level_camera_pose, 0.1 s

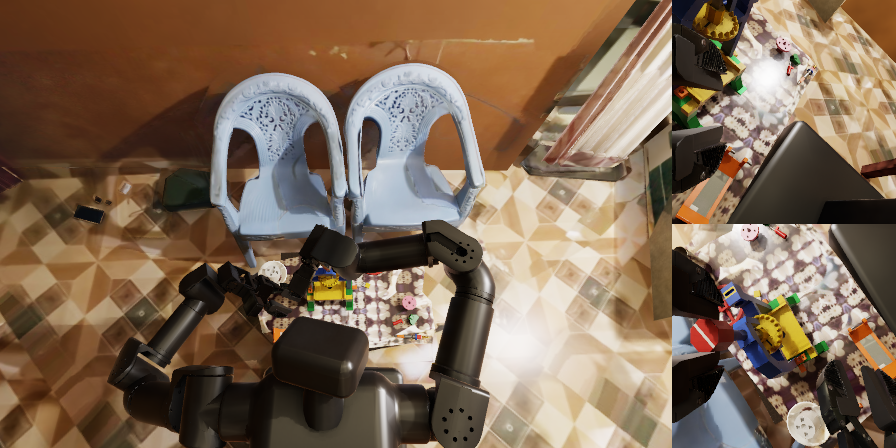R -39 1057 363, 7 99 13, -87 0 49, 32. L -154 1178 261, 69 71 -18, -61 43 -66, 36. Camera 1405, -1 90 43, 100 1 0
R490764341507599513413500549032 L461794315569571482439543434036

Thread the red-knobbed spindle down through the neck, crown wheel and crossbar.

R490766340507599513413500549000
